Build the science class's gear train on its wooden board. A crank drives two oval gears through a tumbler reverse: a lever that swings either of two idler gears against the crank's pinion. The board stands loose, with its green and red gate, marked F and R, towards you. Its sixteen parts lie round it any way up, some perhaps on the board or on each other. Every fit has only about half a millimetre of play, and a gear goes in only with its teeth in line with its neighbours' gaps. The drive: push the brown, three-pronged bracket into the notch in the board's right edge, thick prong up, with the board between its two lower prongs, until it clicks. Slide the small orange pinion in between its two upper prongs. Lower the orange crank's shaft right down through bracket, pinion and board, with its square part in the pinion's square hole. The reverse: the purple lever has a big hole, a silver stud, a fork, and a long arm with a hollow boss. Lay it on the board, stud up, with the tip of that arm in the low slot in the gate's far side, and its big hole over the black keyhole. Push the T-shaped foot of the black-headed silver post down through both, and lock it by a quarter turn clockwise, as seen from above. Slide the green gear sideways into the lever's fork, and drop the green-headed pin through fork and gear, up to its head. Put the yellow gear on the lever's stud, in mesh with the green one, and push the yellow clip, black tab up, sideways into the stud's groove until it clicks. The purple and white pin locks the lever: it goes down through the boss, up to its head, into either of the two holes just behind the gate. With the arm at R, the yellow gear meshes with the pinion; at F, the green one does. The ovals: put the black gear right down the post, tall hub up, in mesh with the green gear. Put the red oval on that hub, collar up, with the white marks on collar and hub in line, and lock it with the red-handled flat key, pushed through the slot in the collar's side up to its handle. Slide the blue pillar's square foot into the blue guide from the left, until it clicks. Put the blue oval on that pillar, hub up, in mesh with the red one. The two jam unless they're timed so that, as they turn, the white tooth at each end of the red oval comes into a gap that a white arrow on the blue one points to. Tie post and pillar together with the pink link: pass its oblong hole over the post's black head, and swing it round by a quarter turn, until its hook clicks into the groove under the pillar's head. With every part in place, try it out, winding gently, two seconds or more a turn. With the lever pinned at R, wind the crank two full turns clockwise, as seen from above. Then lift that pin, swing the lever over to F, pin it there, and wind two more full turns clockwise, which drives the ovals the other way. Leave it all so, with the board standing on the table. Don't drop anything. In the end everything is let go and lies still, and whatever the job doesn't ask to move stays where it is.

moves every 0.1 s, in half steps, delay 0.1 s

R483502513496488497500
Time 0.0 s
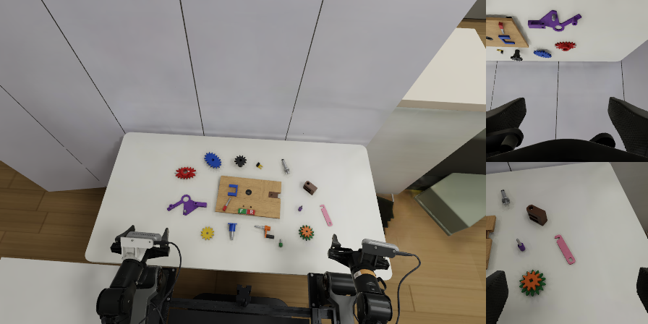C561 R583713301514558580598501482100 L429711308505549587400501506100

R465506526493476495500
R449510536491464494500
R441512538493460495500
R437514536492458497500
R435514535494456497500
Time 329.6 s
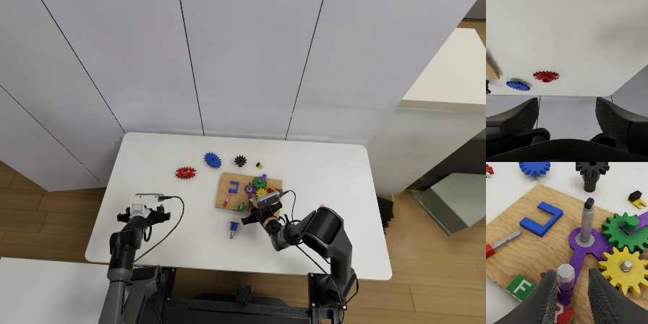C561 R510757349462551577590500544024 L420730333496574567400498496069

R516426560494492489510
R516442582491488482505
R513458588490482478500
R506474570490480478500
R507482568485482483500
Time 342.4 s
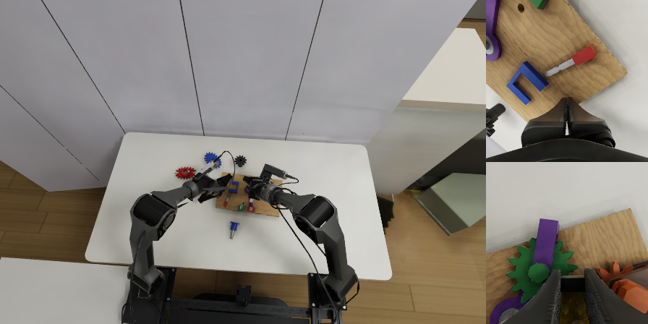C561 R523763370520586547591502459017 L477769366517594529423531445000

R508518489 L467566444475500514500
R508514491 L467566442475500516500
R508512491 L467566444475500514500
R508510491 L469564444475502514500
R506510491 L469564444475502514500
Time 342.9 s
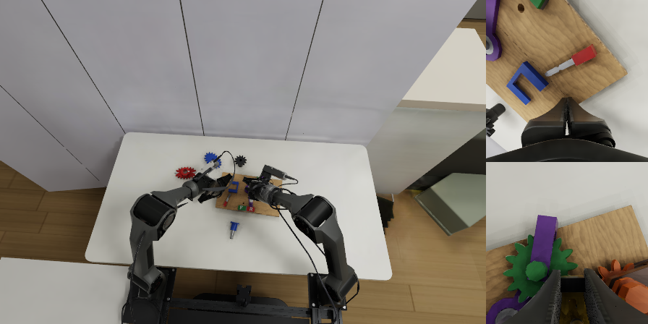C561 R523764369520586547591501458017 L477769366517594529423531445000

R506510491 L469564446475502514500
R505508493 L469566446475500514500
R505506497 L467566444475500516500
R503504496 L467566444475500516500
R503504496 L467566444475502516500
R502504498 L467566444475502514500
R502504498 L467566444475502514500
R502504498 L467566444475500516500
R502504498 L469566446475500514500
R502504498 L467564446475500514500
R502504498 L467566444475502514500
R502502498 L467566444475500516500
L467566446475500514500
L469564446475500514500
L469564444475502514500
L467566446475500514500
L467566444475500516500
L469564444475500514500
L469564446475500514500
R501502494 L469566446475502514500
R498504487496500499490 L469564446475500514500
R496504485 L469564446475500514500
R493504483498500502490 L469564446475500514500
R493504485496500501490 L469564446475500514500
R493504485493500503490 L468564448477500514500
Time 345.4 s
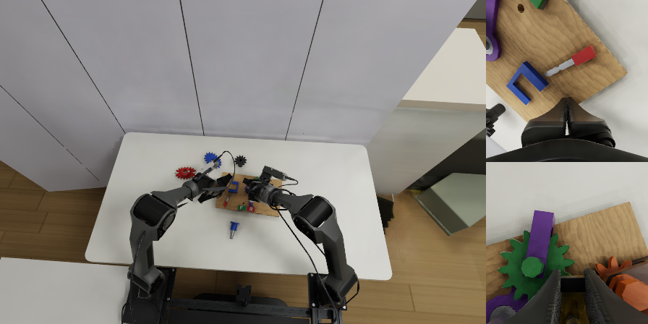C561 R523765368521586547591500459017 L477769366518594529423531445000

R492504486493500503490 L468564448477500514500
R494504487493500503490 L470564448477500514500
R494504489493502505490 L470562450477500514500
R494504489491502505490 L470562450478500512500
R494504489491502505490 L470562450478500512500
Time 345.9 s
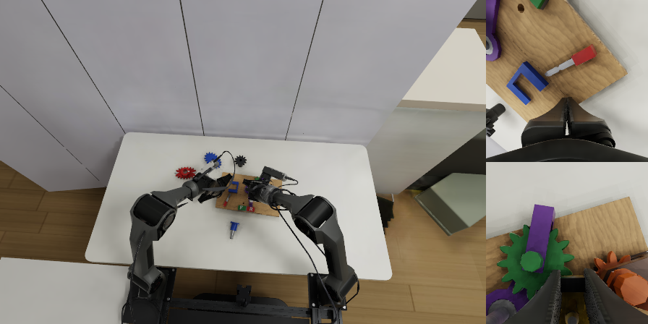C561 R523765367520587545592499460017 L477769366517594529423531445000

R492506486491500503490 L472562451478500512500
R491504484498502502490 L472562452478500512500
R491504484502502500490 L472562452478500512500
R487504480 L472562452480500513500
R484506475502500500490 L471560454480500513500
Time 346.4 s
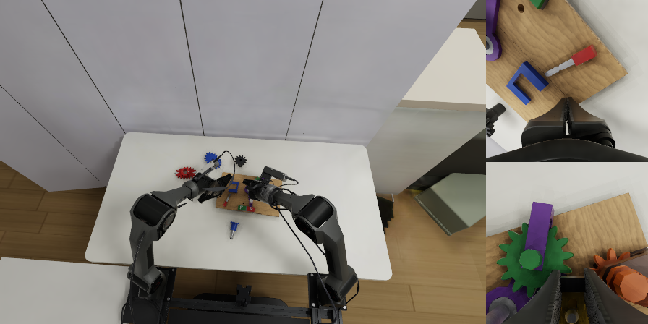C561 R523765367520588543591500458017 L477769366517594529423531445000

R482506475 L471560454480500513500
R485506479 L472562452478500512500
R487506482 L472562452478500512500
R487506483 L472562452478500512500
R487506483 L472562452480500513500
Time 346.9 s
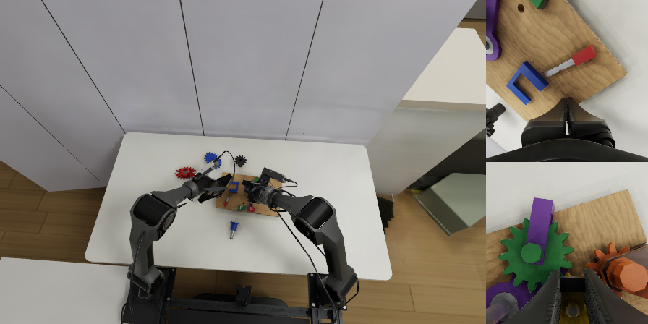C561 R522765366521587545591500458017 L477769366517594529423531445000

R487506483 L472562452480500513500
R487506483 L472562452480500513500
R487506483 L472562452478500512500
R487506483 L472562452478500512500
R487506483 L472562451478500512500
R487506483 L472562452478500512500
R485508479 L471560454480500513500
R484508477496500501490 L473560457480500513500
R484508477 L473560457480500513500
R485508479 L473560455480500513500
R487508483 L473560455480500513500
R486508485 L473560455480500513500
R488508486 L473560455480500513500
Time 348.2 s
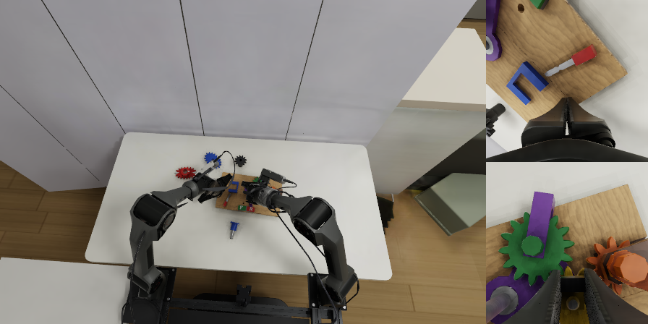C561 R521765365521587545591499459017 L477769366517594529423531445000

R488508486 L473560455480500513500
R488508486 L473560455480500513500
R488508486 L473560455480500513500
R488508486 L473560455480500513500
R488508486 L473560455480500513500
R495500493498500502490 L473560455480500513500
R502492502500500500490 L473560455480502513500
R502494502500500500514 L473560455480502513500
R502494500500500500510 L473560455480502513500
R500496500500502502507 L473560455480500513500
R499490506 L473560455480500513500
R499490506 L473560455480500513500
R497490504 L473560455480502513500
R497490504 L473560455480502513500
R497492504 L473560455480502513500
R497492504 L473560455480500513500
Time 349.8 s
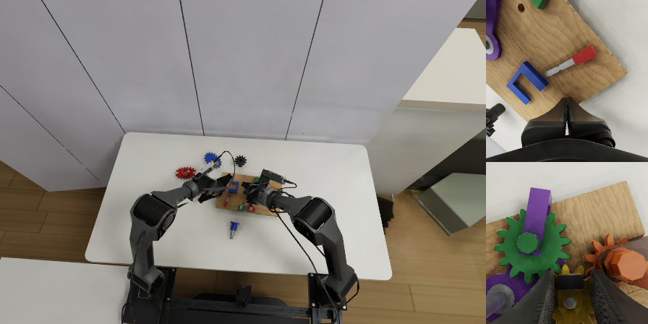C561 R522766364521587544591498458027 L477769366517594529423531444000

R497492504 L473560455480500513500
R497492504 L473560455480500513500
R497492504 L473560455480502513500
R497494504 L473560455480502513500
R497494504 L473560455480502513500
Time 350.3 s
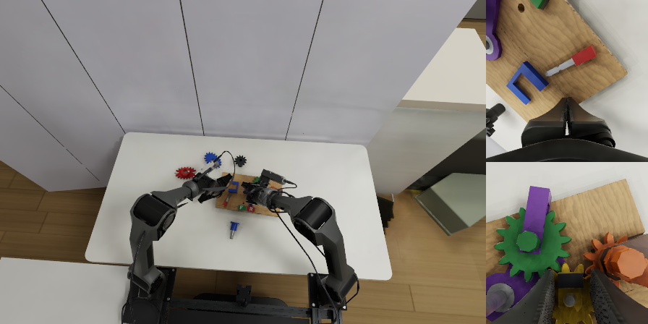C561 R522765364521588543591499458027 L477769366517594529423531444000

R497494504 L473560455480500513500
R499494504 L473560455480500513500
R499496504 L473560455480500513500
R499498504 L473560455480502513500
L473560455480502513500
L473560455480502513500
L473560455480500513500
L473560455480500513500
R498492498 L479534466484500509500
R497482495 L486506477491500507500
R497474495 L492482488495500503500
R497478495 L495476493498500502500
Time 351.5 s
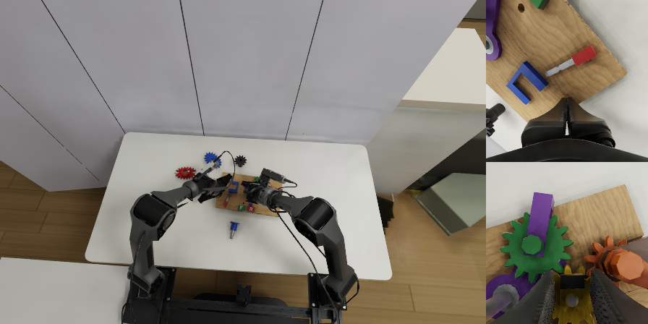C561 R522763365521587544591500458027 L476769365517594528423531444000

R493474485 L478458488501510504500
R488470478 L462444483507518505500
R484464473498498502500 L446438470508524510500
R488474478 L454462472503518509500
R474482463493494505513 L449472467503518509500
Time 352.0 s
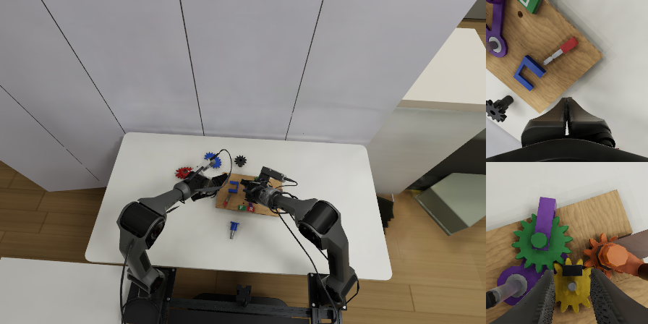C561 R520757363521587545591500458027 L471759362517594530418530452000

R459486446491490507513 L438474459504522511500
R445486432486488508506 L427470451506526513500
R457490442489490506500 L444478462504520511500
R461498443487492504500 L444480462506520511500
R460502440487492504500 L438476459508520512500
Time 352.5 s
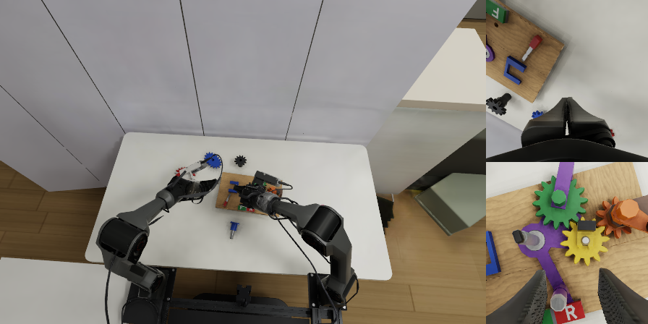C561 R513753354515590541593502463039 L460752356516593533410527466000

R453506433485490506500 L429470453510522512500
R459504444487490504500 L444478462508518510500
R455504442487490504500 L444478460510518512500
R450506435485490506500 L438476457512516512500
R442510423483488505500 L429470453516518515500
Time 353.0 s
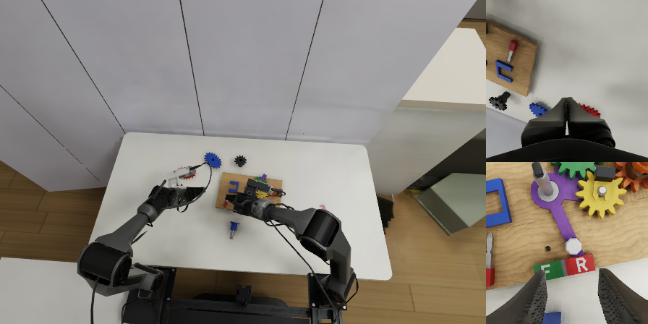C561 R505753343510593535595502469039 L449745349515591540405524481000

R454512435485490504500 L444478462512514512500
R456522436484490501500 L446478462514512513500
R455532431482490499500 L440476459518510515500
R450536424480488499500 L433472456521510518500
R462538441484490499500 L436474457521508520500
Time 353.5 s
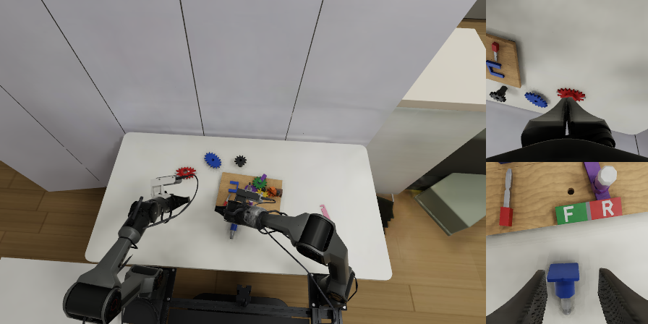C561 R495755331504596526597503475039 L436738342510585551402517492000

R478536464488494498500 L446478462517506519500
R489534480492498499500 L457484468513502517500
R490530486 L464490472512502514500
R488526488 L472494477508502510500
R490520488 L475498479506502511500
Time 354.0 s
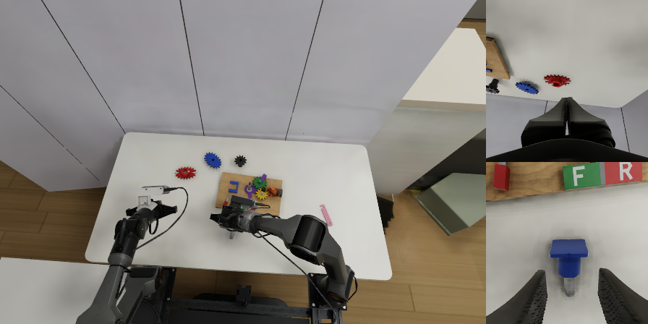C561 R492759326505598521597500477039 L426732337503578563400506496000

R490516488 L482498485505500509500
R492514490 L484500485503498507500
R492514490 L482500487503498507500
R492514490 L482502485503500507500
R492514490 L484502485503500507500
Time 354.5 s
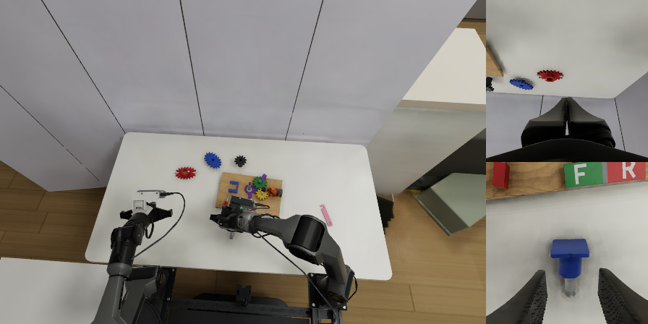C561 R491760326505598521597500478039 L422730335498574567400501496000

R493510491 L490502488
R497506493 L495504491
R498502498 L499508492
L501508494
L501508494
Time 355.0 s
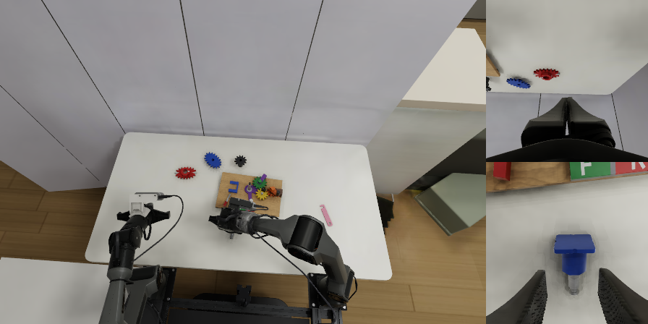C561 R490761325504598520598500478039 L420729334497573568400499496000

L501508494
L501506496
L500504498
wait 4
R504520501
R506534501
